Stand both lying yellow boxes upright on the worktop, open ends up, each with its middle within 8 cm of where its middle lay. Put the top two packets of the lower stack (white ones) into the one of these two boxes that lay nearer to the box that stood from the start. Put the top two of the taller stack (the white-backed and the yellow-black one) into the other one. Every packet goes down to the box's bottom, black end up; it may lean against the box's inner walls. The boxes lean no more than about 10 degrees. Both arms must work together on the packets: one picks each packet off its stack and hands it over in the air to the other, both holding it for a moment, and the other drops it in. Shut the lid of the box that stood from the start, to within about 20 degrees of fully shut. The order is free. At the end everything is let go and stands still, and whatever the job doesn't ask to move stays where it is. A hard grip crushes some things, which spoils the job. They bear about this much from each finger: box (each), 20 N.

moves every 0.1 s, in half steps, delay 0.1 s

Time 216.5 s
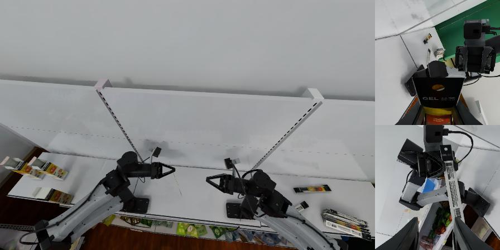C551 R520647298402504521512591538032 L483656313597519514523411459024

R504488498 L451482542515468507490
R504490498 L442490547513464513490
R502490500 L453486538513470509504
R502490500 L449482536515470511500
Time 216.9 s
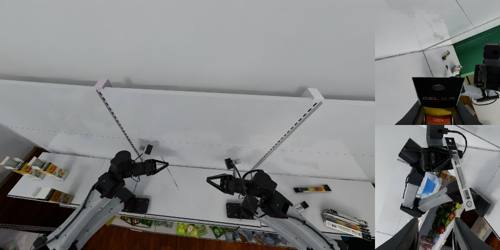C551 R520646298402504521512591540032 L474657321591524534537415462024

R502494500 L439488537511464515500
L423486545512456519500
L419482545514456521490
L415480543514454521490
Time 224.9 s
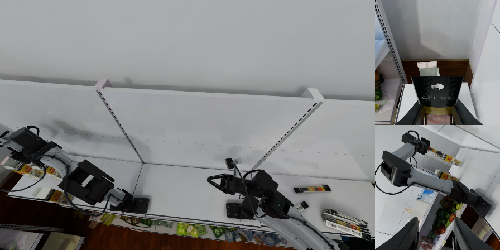C551 R521645298402503521512591540032 L310640326406531511512502599024

L498536500
L496560500500500500490
L498590498498500496504
L500600496496500494500
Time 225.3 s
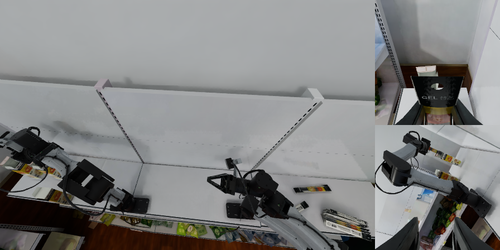C551 R521645298402503521512591540032 L309643326404526512512500599024

L502584498495502492500
L504572498497502492490
L504562498
L504562500498502496504
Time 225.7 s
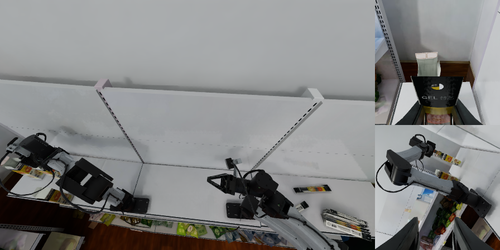C551 R521645298402503521512591540032 L309651325404526511511500599024

L504562502498502494500
L506558501498504494500
L508548501498504494490
L508544501498504494490
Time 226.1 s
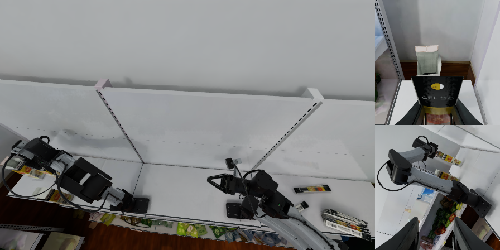C551 R521645298402503521512591540032 L308655325404526511511500599024

L506544501498504494504
L506550501498502494500
L506548501498502494500
L508542501497504492490
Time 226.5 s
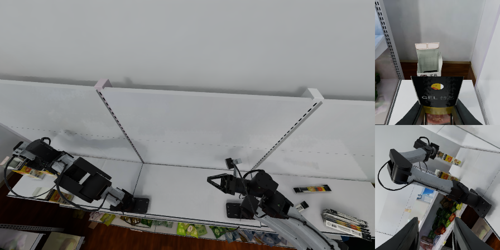C551 R521645298402503521512591540032 L308658325404526511511500599024

L510534503498504494490
L510530501498504494504
L510532501498504494500
L510530501498504494500
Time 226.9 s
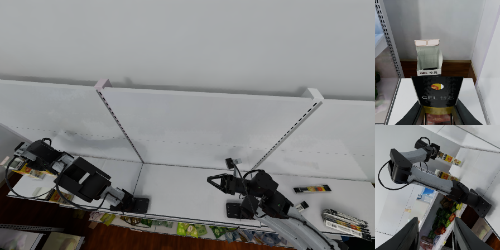C551 R521645298402503521512591540032 L308659325404527510511500599024

L506522501498502496490
L504510504
L502504504500502500504
L502504504
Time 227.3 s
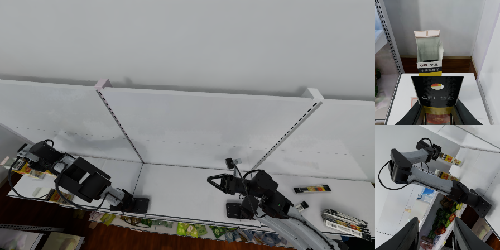C551 R521645298402503521512591540032 L309662325405528511511501599024

hold
L500500502500502500490
hold
L500500502500500500504
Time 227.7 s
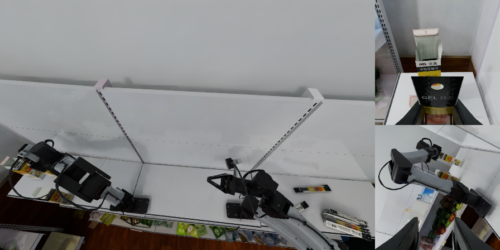C551 R521645298402503521512591540032 L309662325405528511512501599023

hold
hold
L500498500500500500490
hold
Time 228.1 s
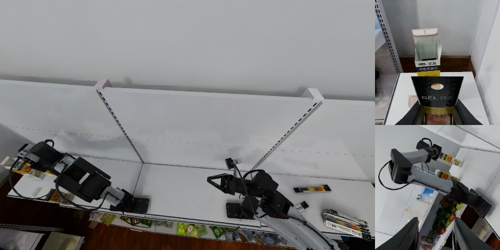C551 R521645298402503521512591540032 L309662325405528512512501599024

L500498500500500500504
hold
hold
L500500500500500500522
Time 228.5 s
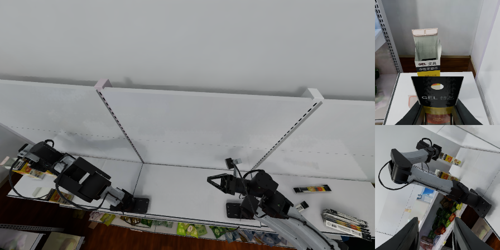C551 R521645298402503521512591540032 L309662325405528512512501599028

L500498500500500500522
L500498500500500500513
hold
hold
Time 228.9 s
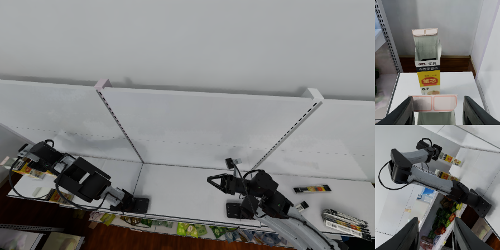C551 R521645298402503521512591540032 L309662325405528512512501599045

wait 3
L510496499
L522492496
L542484493
L555474491
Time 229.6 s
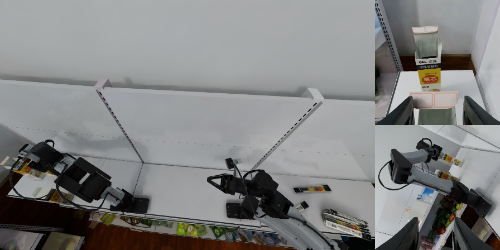C551 R521645298402503521512591540032 L311663324405530511512501599045

L550472496
L542478495
L538490493
L536494493
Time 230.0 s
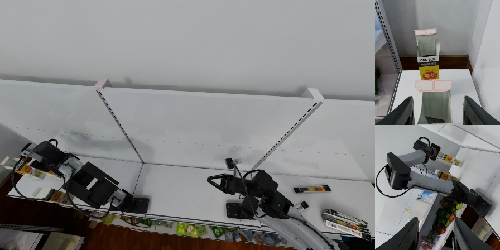C551 R521645298402503521512591540032 L318659324405529513514501599045

L530490494
L526490494
L522496496
L522496496
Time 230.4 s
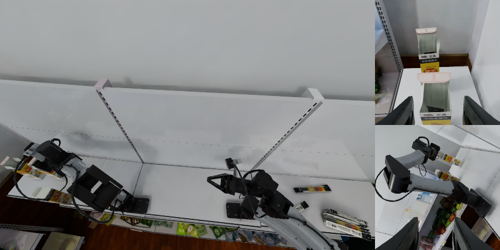C551 R521645298402503521512591540032 L321657324405528513514502599045

L522498494
L524496494
L520496494
L514498497
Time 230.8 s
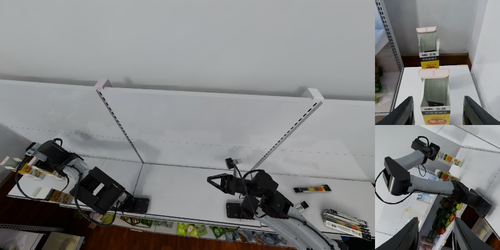C551 R521645298402503521512591540032 L324656323405528513514502599045

L510500495
L508504497
L508502497
L508502497
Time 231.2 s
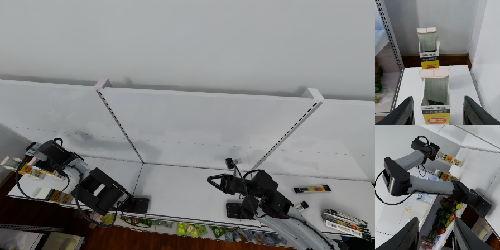C551 R521645298402503521512591540032 L324656323405528512514502599045

L506502498
L504500498
hold
hold
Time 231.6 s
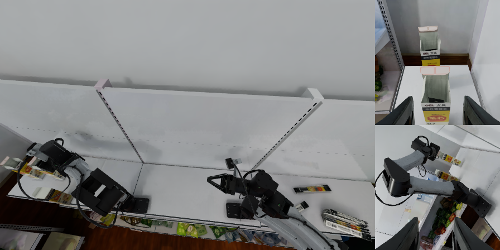C551 R521645298402503521512591540032 L325656323405528512512501599045

hold
hold
hold
hold
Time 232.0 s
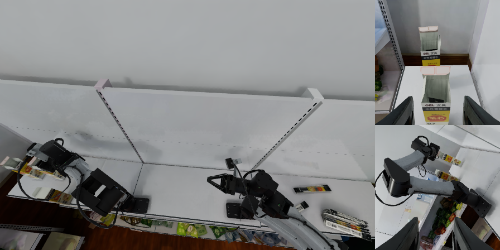C551 R521645298402503521512591540032 L325656323405528512512501599045

hold
hold
hold
hold
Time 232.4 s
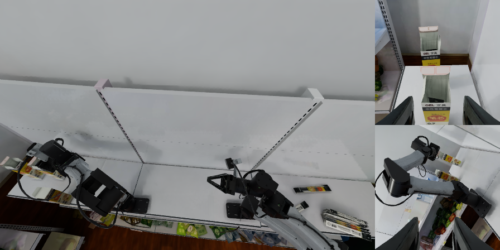C551 R521645298402503521512591540032 L325656323405528512512501599045

hold
hold
hold
hold
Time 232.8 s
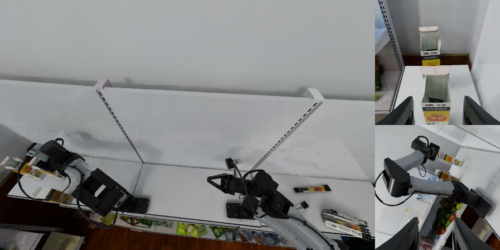C551 R521645298402503521512591540032 L325656323405528512512501599045

done
